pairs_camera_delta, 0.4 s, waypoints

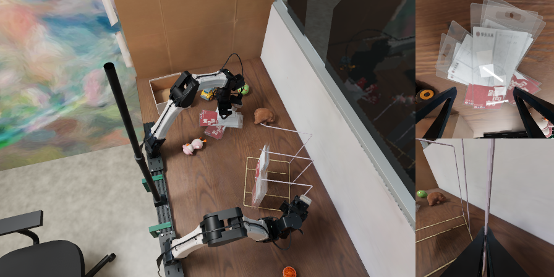R 385 242 1133, 60 -58 55, 79 53 -31, 3. L 79 -147 1482, -5 55 83, 13 83 -54, 91. Camera 1240, 0 -52 -85

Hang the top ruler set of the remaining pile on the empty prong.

R: position x=+0 y=+0 z=+0 grip=-3 | L: position x=+8 y=+11 z=-6 rotation rx=+1.2 ry=+3.7 rz=+3.1 grip=+1
